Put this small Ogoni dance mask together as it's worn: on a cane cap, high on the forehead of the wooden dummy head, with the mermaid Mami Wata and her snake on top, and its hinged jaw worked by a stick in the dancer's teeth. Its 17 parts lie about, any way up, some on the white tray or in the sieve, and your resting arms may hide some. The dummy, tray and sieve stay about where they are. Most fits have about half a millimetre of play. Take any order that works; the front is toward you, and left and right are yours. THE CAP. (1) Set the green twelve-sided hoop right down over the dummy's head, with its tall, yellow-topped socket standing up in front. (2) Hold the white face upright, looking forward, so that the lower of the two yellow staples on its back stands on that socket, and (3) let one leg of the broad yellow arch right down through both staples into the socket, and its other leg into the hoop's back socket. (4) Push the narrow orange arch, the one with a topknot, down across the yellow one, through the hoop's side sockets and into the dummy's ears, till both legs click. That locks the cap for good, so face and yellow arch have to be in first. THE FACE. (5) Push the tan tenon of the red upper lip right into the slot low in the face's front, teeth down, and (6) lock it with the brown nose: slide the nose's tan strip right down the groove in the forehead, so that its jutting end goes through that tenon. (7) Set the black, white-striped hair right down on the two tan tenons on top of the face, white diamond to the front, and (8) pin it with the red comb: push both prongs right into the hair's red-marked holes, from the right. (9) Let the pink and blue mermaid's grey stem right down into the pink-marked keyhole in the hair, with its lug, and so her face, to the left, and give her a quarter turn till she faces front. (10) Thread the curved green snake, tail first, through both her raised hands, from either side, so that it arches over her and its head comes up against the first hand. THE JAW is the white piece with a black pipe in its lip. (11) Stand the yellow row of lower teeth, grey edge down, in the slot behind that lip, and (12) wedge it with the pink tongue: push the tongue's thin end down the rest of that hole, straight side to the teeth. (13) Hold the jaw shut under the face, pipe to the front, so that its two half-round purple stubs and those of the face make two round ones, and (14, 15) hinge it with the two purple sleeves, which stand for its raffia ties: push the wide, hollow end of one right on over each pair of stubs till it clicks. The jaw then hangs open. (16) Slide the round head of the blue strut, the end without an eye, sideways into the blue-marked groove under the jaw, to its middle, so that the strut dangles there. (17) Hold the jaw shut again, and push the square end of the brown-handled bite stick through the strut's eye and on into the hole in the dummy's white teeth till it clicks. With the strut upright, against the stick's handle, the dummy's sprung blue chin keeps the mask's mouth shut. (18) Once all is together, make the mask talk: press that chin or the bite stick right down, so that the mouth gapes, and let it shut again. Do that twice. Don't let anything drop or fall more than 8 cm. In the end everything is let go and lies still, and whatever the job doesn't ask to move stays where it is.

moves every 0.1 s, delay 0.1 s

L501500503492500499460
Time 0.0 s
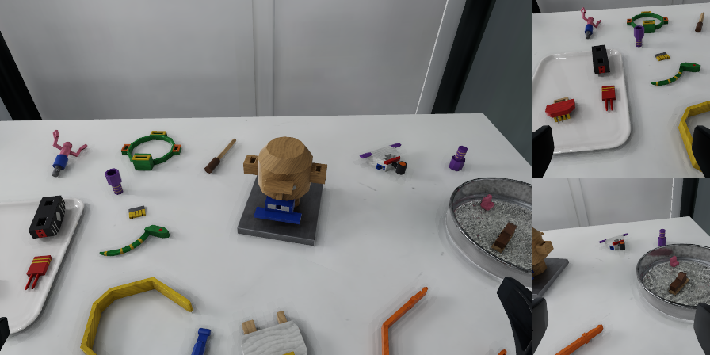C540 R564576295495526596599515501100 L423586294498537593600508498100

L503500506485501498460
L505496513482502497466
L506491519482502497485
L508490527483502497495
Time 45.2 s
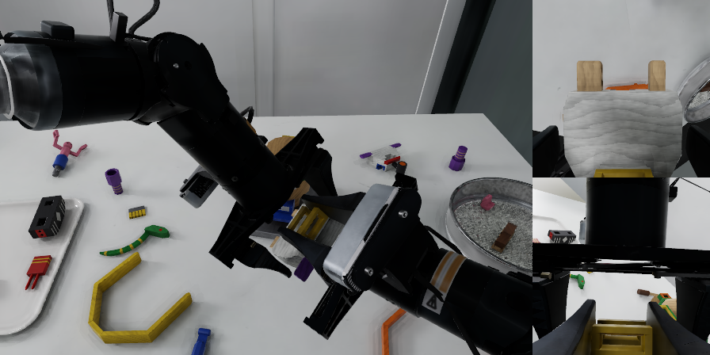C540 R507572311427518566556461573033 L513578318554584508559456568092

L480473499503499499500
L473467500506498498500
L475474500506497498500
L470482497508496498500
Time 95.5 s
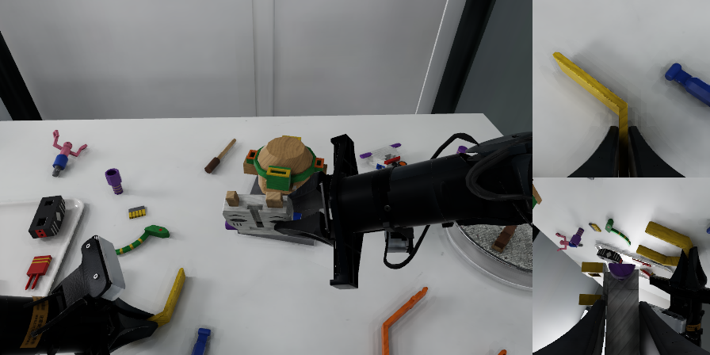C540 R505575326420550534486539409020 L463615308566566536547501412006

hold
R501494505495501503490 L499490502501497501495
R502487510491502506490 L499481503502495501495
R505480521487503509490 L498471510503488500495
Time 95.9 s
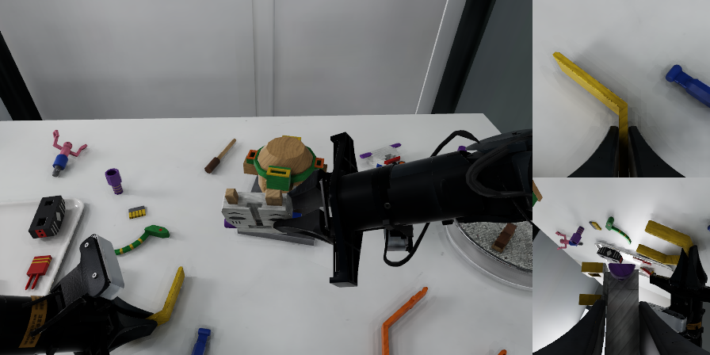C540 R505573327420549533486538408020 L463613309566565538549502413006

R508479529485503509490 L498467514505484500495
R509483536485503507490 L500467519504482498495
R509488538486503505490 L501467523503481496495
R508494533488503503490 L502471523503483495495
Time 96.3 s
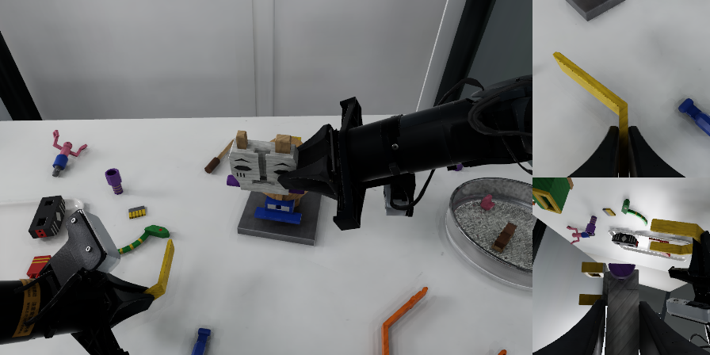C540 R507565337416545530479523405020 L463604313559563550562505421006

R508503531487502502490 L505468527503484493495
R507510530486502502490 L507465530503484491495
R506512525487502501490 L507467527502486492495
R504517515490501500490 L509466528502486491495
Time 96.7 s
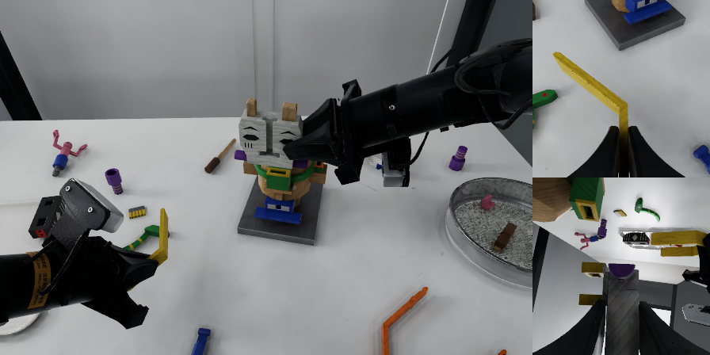C540 R509566350415547525476508403020 L465595321553557562576501435006

R503520507493500500490 L510464529501486490495
R502520503495500500490 L510466527501487490495
R502514502497500500490 L511464527500487489495
R502508501 L513463528500487488495
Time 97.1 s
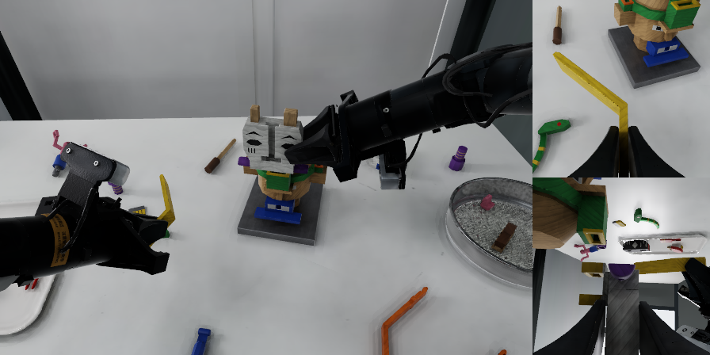C540 R510570351416549523476503403020 L468587329550553569583495444006

R501506501 L512466525500488489495
R501506501 L513467526499489488495
R501505501 L514467526497489487495
R501505501 L514470523497490488495
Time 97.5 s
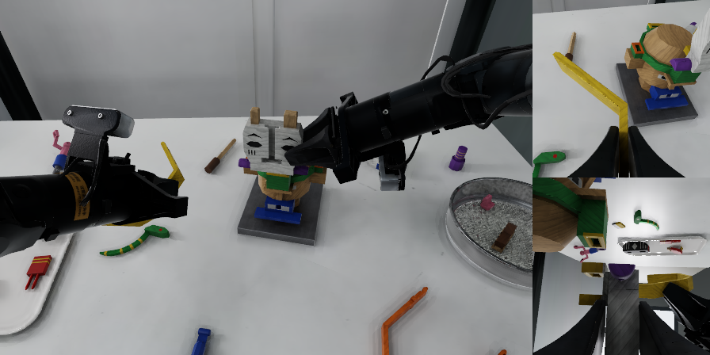C540 R510571351416549522476503403020 L472576339546547576589482458006

R501504500 L515469523497490487495
R501503500 L516468525497490488495
L514471522497491488495
L515469522496490487495
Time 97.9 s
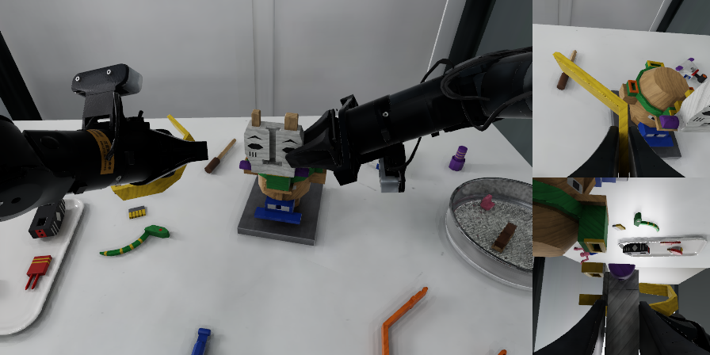C540 R510572351416549522476502403020 L476569346544544579590470467006

L517468523495490485495
L515471519496492487495
L516470519495492486495
L518468521494492484495
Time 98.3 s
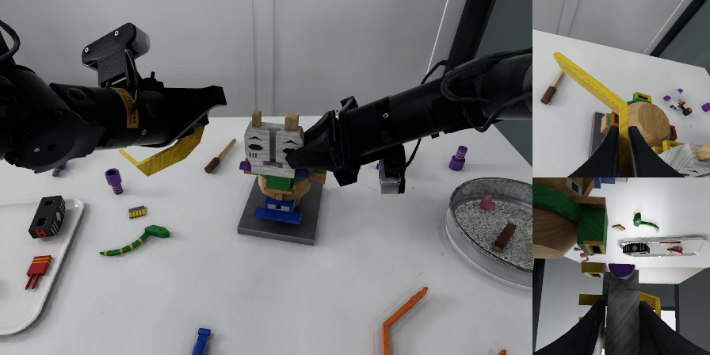C540 R510572351416549522475502403020 L481561354541541581587456478006

L515473517495493487495
L517472517494494486495
L520470519493494485495
L516476514495496488495
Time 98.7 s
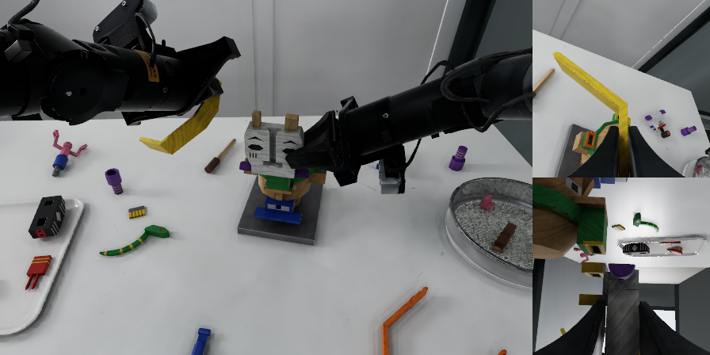C540 R510572351416549522475502403020 L486552362540541582579440491006

L517475513494496486495
L519474515492495484495
L523471518489495481495
L524471517488496479495
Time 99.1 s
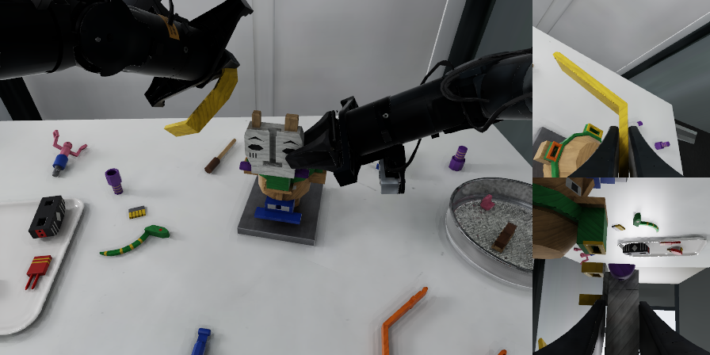C540 R510572351416549522475502403020 L491547368541541582571429500006

L524474515488498479495
L524478514487499479495
L522482513486500480495
L520484512485501481495
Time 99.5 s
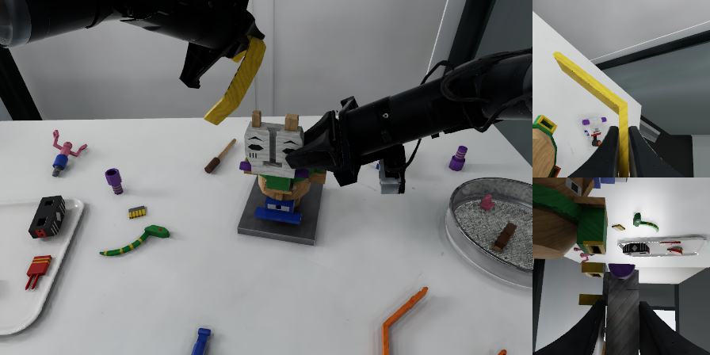C540 R510572351416549522475502403020 L500541375549542576550415515006

L519487509485502481495
L518489507485503482495
L517493504484505482495
L516496502483506483495
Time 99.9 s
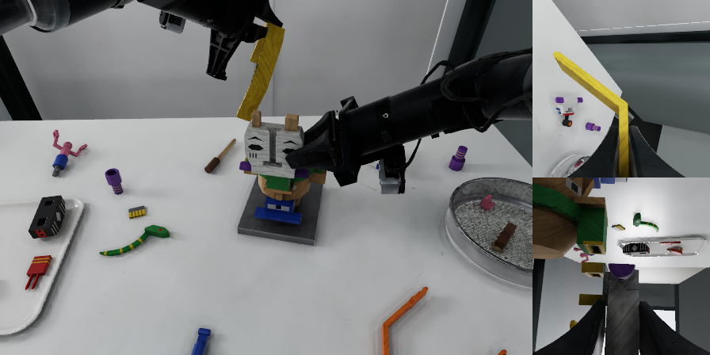C540 R510572351416549522475502403020 L505540380558544568533410530006

L514500499483507484495
L513502496483507485495
L511504494483507486495
L510504492484507487495
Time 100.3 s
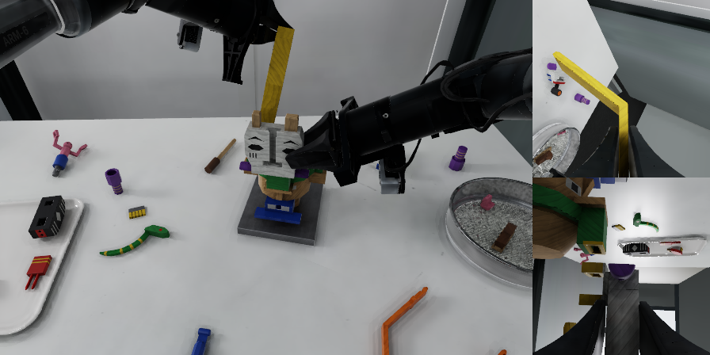C540 R510572351416549522475502403020 L509545381569546555520414547006

L507501492488506490495
L505498493493505493495
L504496494496503496495
L503495494498503497495
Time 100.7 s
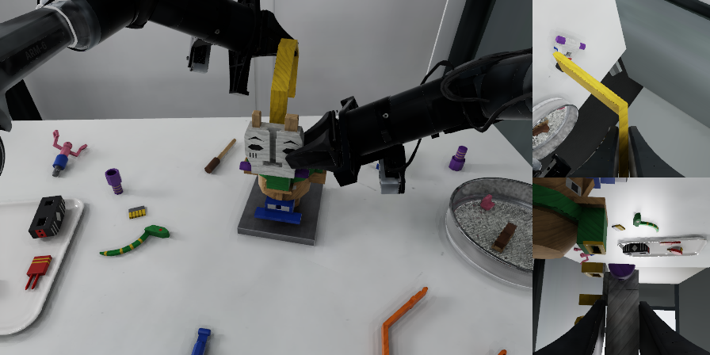C540 R510572351416549522475502403020 L510549381575546547514419557006

L502496494499503497495
L502498494499503498495
L501499495
L501496495
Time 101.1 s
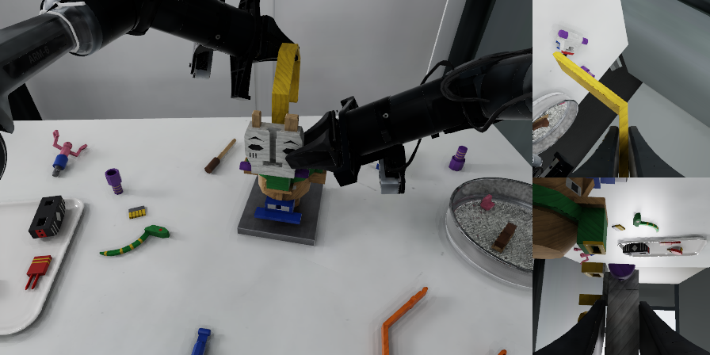C540 R510572351416549522475502403020 L511550380576546545513420559006

L501494495
L501493496
L501492496
L501492496
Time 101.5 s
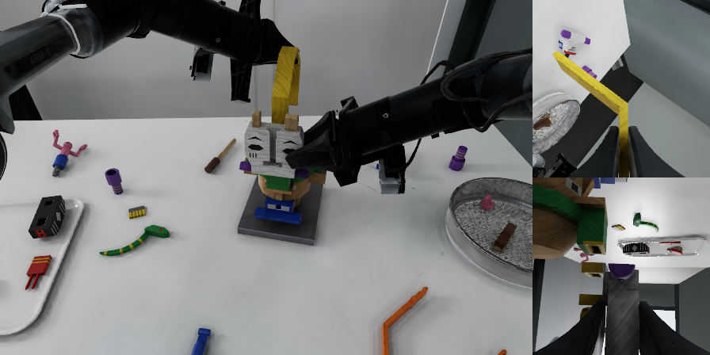C540 R510572351416549522475502403020 L511551380577546545514420559006

L501492496
L501492497
L500493497
L500493498
L500495499
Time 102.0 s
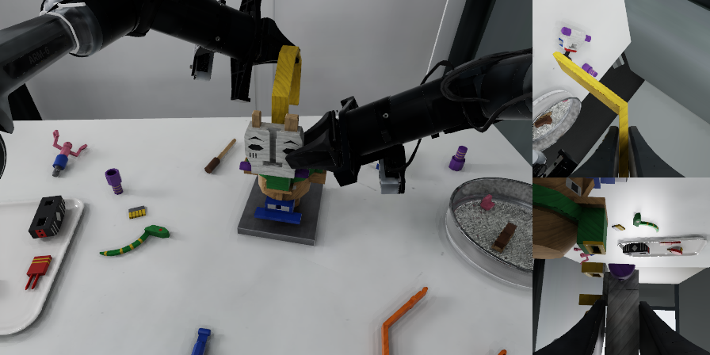C540 R510572351416549522475502403020 L511550379577546544514420559006

L500498500
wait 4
R500502500
R500505499
R500507499
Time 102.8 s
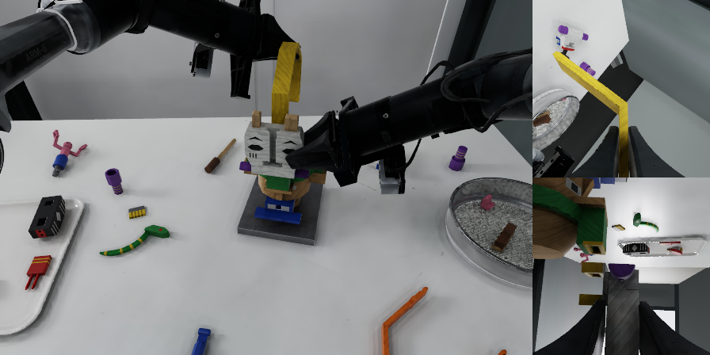C540 R510572351415549522476502403020 L511549379577545544514420558006

R501508500
R501509501
R501509502
R501506502
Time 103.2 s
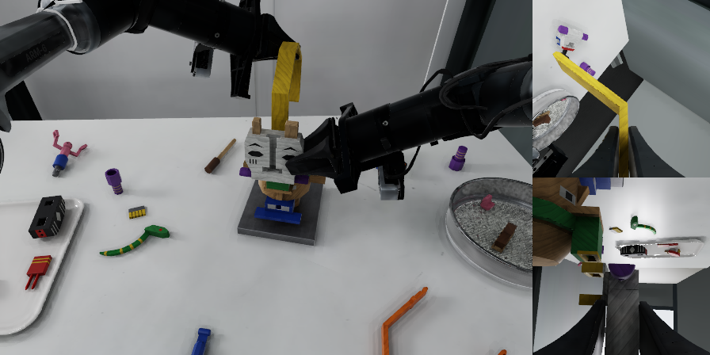C540 R510575350415548521477501403020 L511549379577545544514420558006

R501504503
R501502503
R501502503
R501502503
R501502503
R501502502
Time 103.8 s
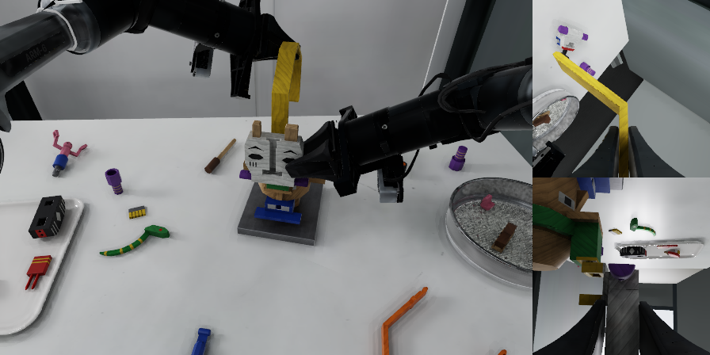C540 R510575351415548522476501403020 L511549379577545544514420558006

hold
hold
hold
hold
hold
R501501500
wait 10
L500503500
L499506501
L499509501
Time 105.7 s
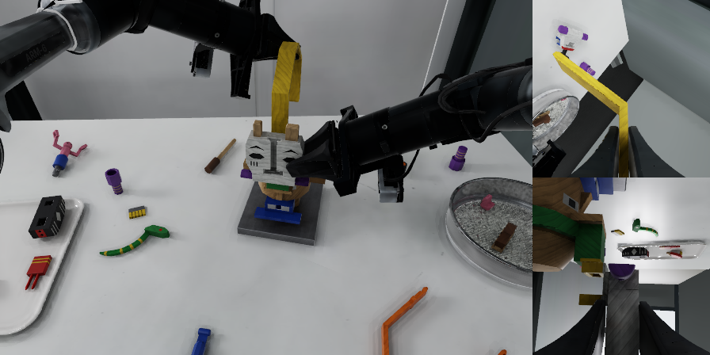C540 R510575351415548522476502403020 L511550379578545544514420558006

L498511501
L498508502
L498506502
L499505502
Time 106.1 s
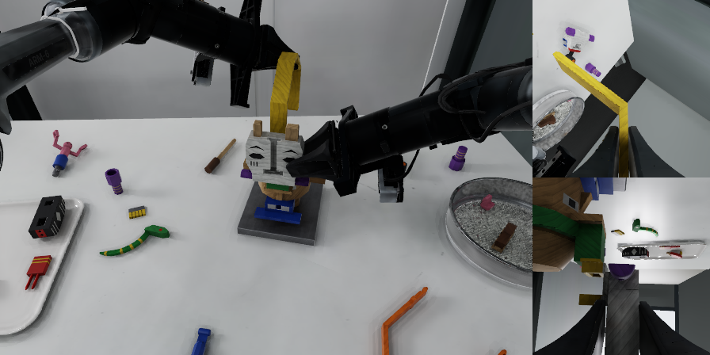C540 R510575351415548522476502403020 L511553379578546543515420559006

L499506502
L499503501
hold
L499498501
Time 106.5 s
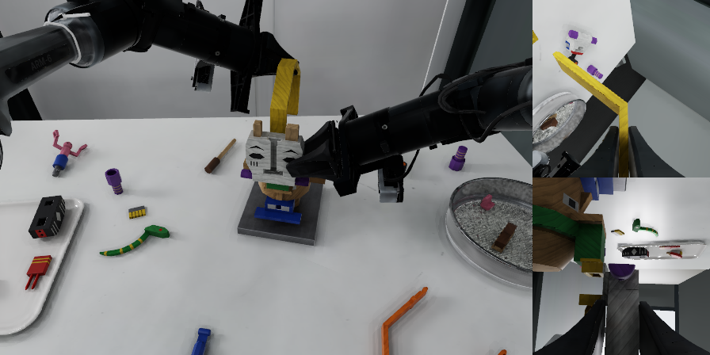C540 R510575351415548522476502403020 L511555379578546543515420559006

L499497501
L499497501
L499499501
hold
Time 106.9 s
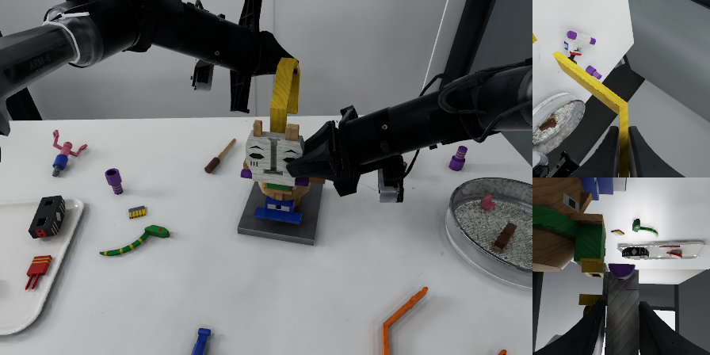C540 R510575351415548522476502403020 L511555379577545544514420558006

hold
L500502500
L500502500
L500503500
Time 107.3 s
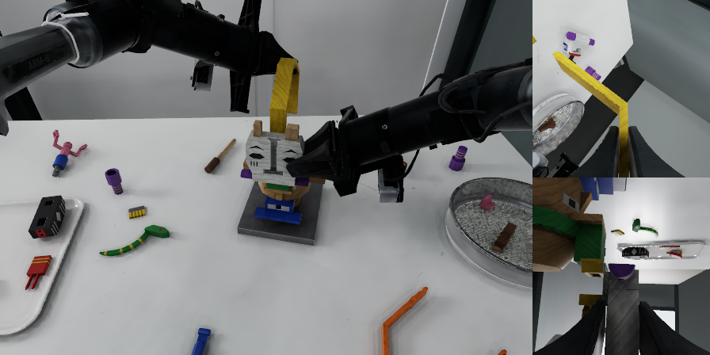C540 R510575351415548522476502403020 L511555379577545544514420558006

L500504500
L500507500
L501510500
L501512500
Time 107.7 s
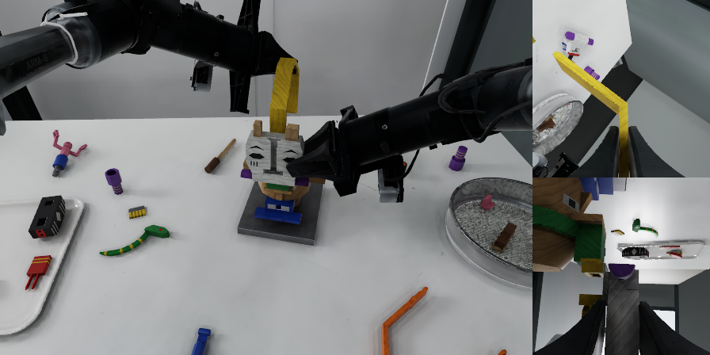C540 R510575351415548522476502403020 L510555379578545545513419558006

L501514500
L501518500
L502519500
L502522500
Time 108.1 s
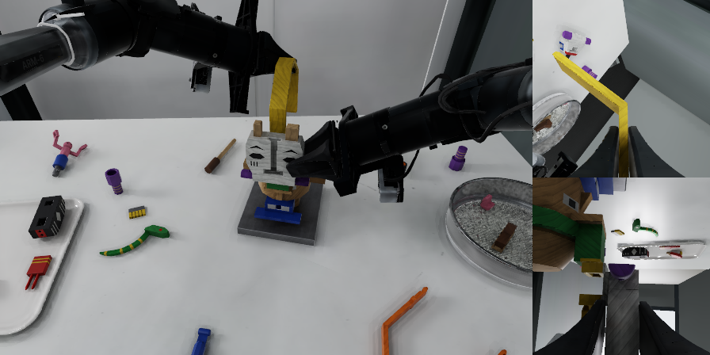C540 R510575351415548522476502403020 L510554379578543545511419557006

L502525501
L502526501
L500500500500500500495
hold
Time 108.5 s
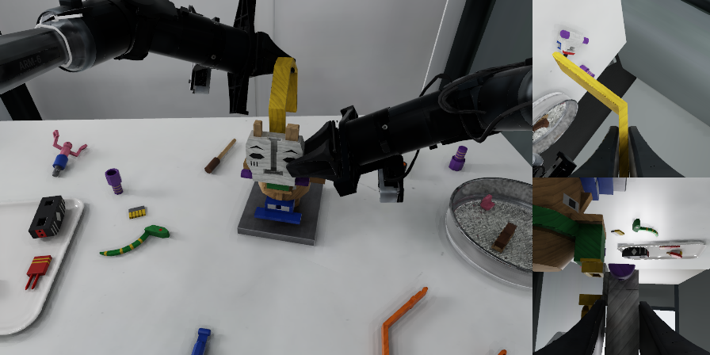C540 R510575351415548522476502403020 L510554379579541546510418557006

L501503500
L502503499
L504501498499501502495
L506499498499502504495
L505500498499502504495
L505502497499502503495
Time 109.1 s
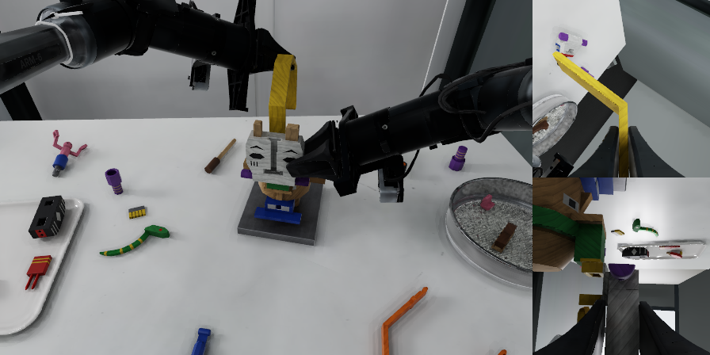C540 R510575351415548522476502403020 L510553380577543547511418557006

L504505496499502502495
L503505497
L502505498
L502505498
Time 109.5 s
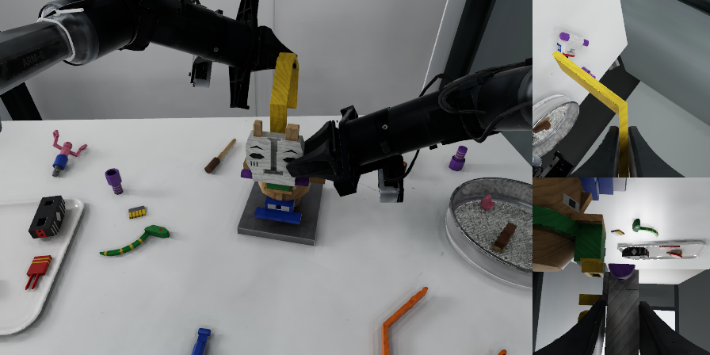C540 R510575351415548522476502403020 L510553380577544546512419557006

L502504498
L502501498
hold
hold
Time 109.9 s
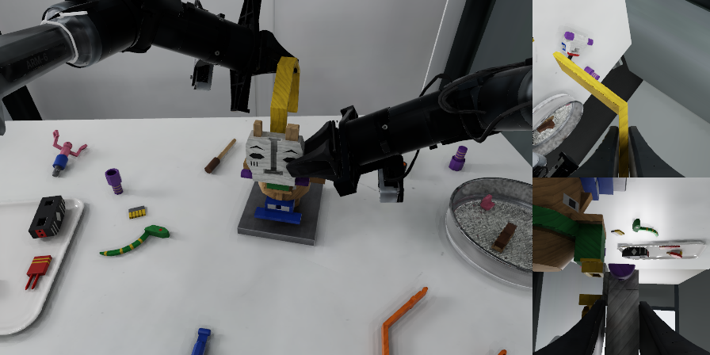C540 R510575351415548522476502403020 L511554379577545545514419557006

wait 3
L500502500
L500503499499501500495
L500503499
L500503500
hold
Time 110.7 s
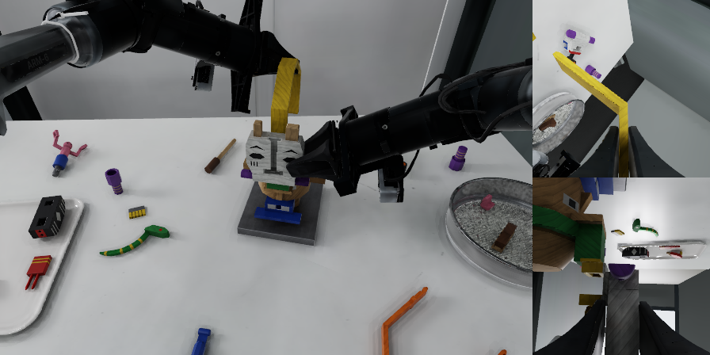C540 R510575351415548522476502403020 L511555379578545544514420558006

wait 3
L501500500
L501501500
hold
hold
L500502500
L500503500
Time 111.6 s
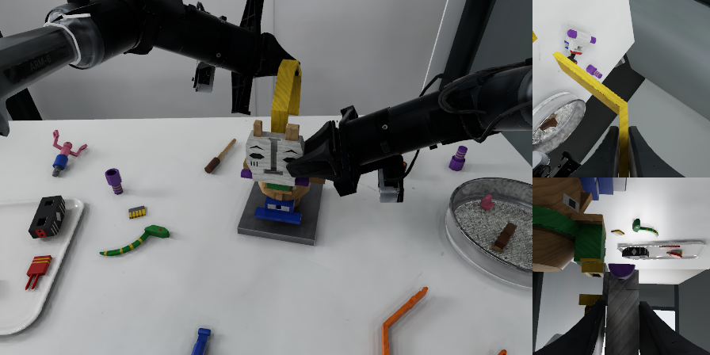C540 R510575351415548522476502403020 L511555379578545543515420558006

L500504500
L499505500
L499508500
L499511501
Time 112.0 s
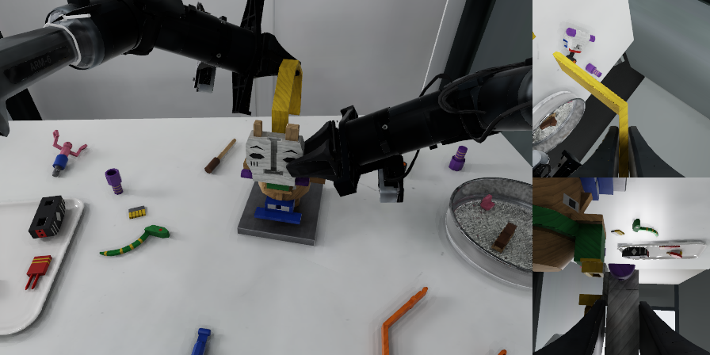C540 R510575351415548522476502403020 L511555379578545543514419558006

L499513501
L499515501
L499518502
L499520502
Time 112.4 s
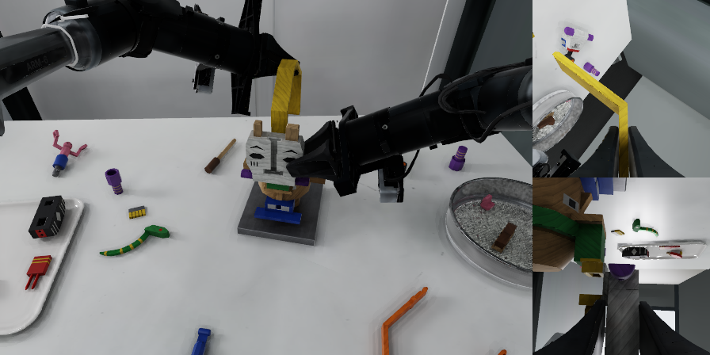C540 R510575351415548522476502403020 L511555379579543544513419557006

L500523502
L500500500500500500495
hold
L500502500
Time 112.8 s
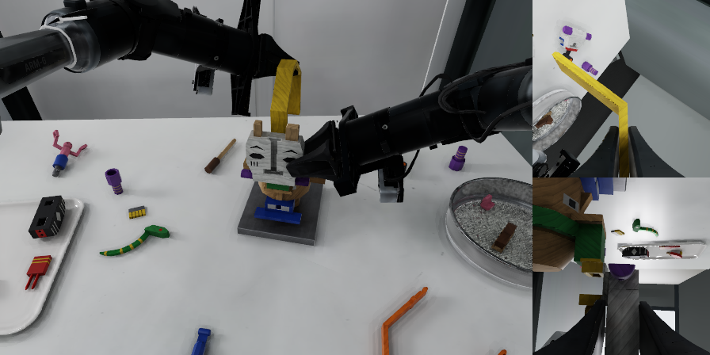C540 R510575351415548522476502403020 L511555379580542544512419557006

L500503500
L500503500
L500503500
L499500501499499502495
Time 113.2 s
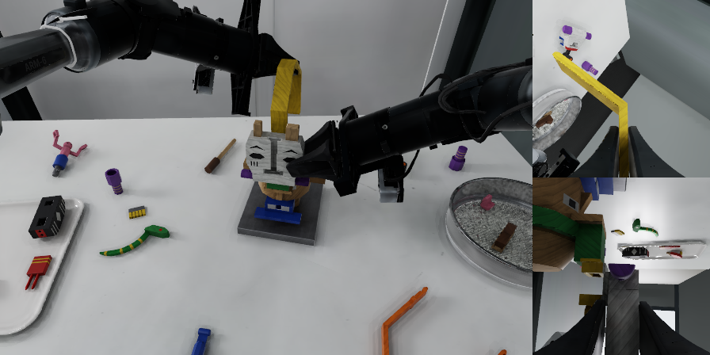C540 R510575351415548522476502403020 L511555379579542544512419557006

L499497502499498503495
L499497502500498503495
L499497501
L499498500
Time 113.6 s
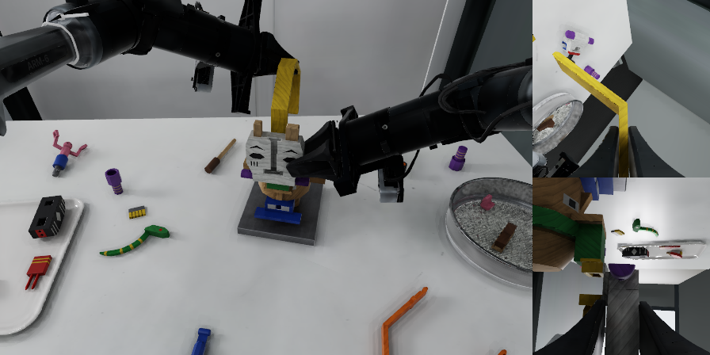C540 R510575351415548522476502403020 L511555379577545545513420558006

L500497500
L500497500
L500497500
L500497500
L499497500
L500497500
L499498500
L499498500
L500498500
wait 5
